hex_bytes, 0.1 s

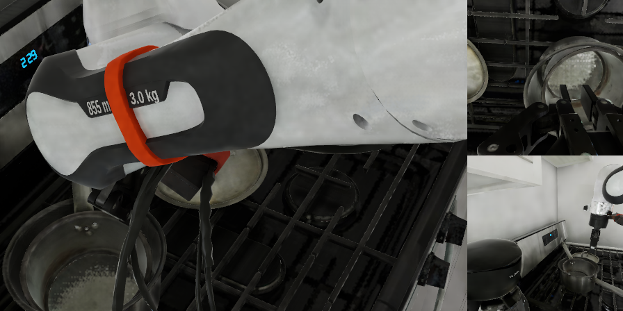R -110 588 539, -11 99 9, -45 3 -89, 20. Camera 801, 0 68 73, 100 0 0

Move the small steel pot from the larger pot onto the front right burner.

7D67D78267F47E47FDC89
